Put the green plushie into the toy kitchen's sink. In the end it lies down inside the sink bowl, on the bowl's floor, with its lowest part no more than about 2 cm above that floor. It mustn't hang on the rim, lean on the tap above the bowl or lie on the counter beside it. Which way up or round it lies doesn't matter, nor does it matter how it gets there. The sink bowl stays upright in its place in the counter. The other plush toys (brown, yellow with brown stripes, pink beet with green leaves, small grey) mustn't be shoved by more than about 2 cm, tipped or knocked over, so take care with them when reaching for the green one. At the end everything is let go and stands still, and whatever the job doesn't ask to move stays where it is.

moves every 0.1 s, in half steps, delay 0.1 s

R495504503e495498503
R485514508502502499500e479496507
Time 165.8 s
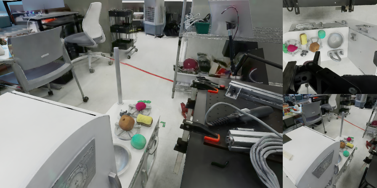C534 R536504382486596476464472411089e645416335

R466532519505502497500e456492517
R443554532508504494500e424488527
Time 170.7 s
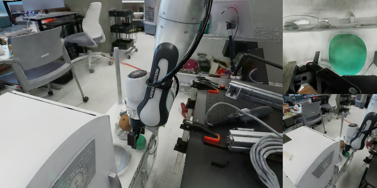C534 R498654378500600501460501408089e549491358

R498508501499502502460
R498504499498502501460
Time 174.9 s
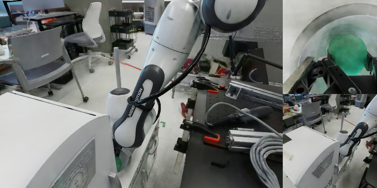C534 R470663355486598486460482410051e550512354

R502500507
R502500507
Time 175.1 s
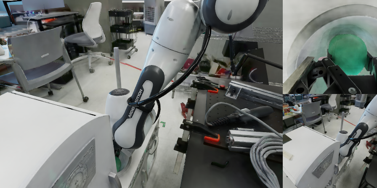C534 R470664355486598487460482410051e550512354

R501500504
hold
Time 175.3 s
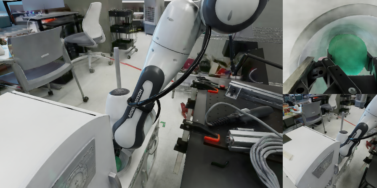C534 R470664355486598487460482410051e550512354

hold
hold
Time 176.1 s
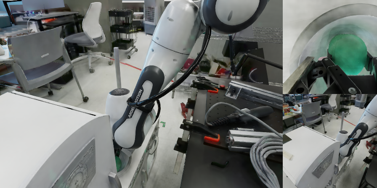C534 R470664355486598487460483410051e550512354

R500496500500500500520
R500496500500500500514
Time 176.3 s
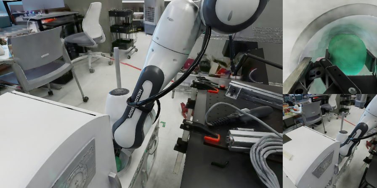C534 R470664355486598487460483410062e550512354

R502480501
R502464501
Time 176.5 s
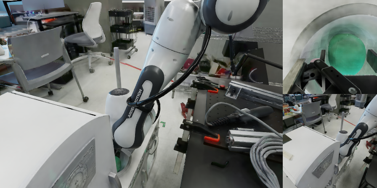C534 R470664355486598487460483410071e550512354

R502430501
R504398499
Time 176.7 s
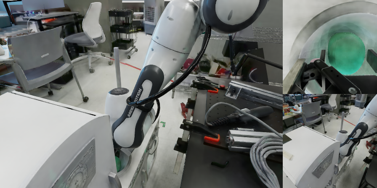C534 R469662356486598487460482410071e550511354

R511362497
R519338497
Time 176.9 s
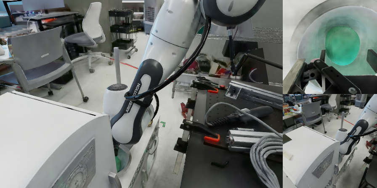C534 R467655356485598487461482410071e549504354

R535336501499502496517
R550342508499502496517
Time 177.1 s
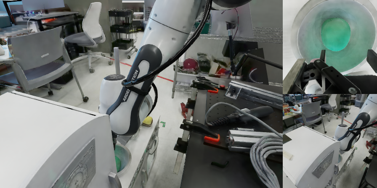C534 R465644356484598487461482410073e549495355

R554386507498502493515
R555428505498502493505
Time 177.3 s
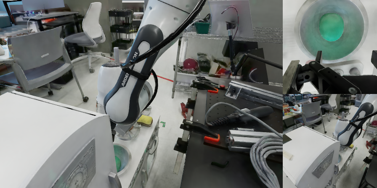C534 R466635357484598488461482410089e549486355

R548462499497502495500
R538482496
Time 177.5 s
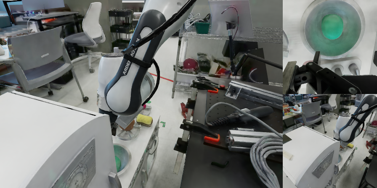C534 R468631358486598487461483410089e550481356

R529488494
R520486495
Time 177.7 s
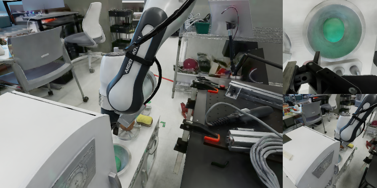C534 R471632357487598487460483410089e550480356

R514484496
R507486498
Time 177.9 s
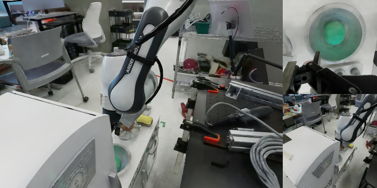C534 R472631357487598487460483410089e551479356

R501490498
R498496499
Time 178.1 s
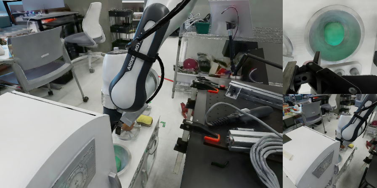C534 R472630357487598486460482410089e551478357

hold
R498504499
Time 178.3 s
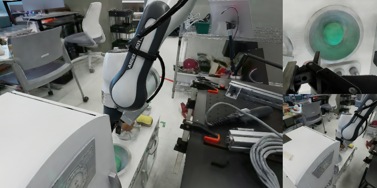C534 R472629357487598486460482410089e551477357

R498506501
R496506501
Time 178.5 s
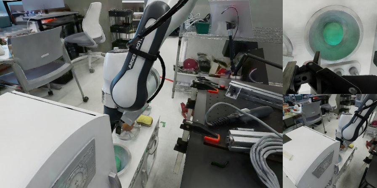C534 R473629357486598486460482410089e551477357

R496504501
R496504501
R496504501
R496504501
R496504501
R496504501
R496504501
R496504501
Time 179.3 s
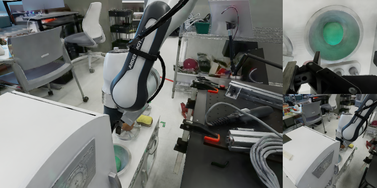C534 R473629357486598486460482410089e551477357

R496504501
R498506501
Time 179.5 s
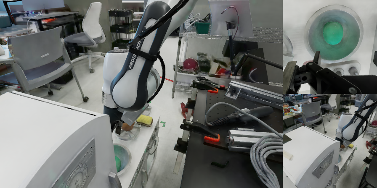C534 R472629357486598486460482410089e551477357

R498504501
R500504500
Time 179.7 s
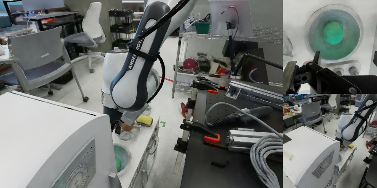C534 R472630357486598486460482410089e551478357

hold
hold
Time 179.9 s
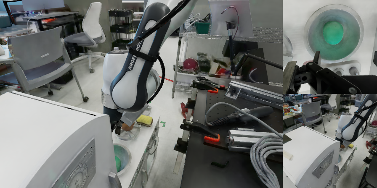C534 R472630357486598486460482410089e551478357

hold
hold
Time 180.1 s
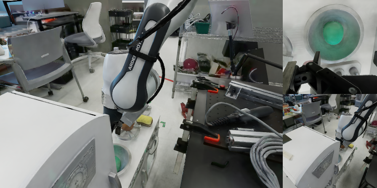C534 R472630357486598486460482410089e551478357

done
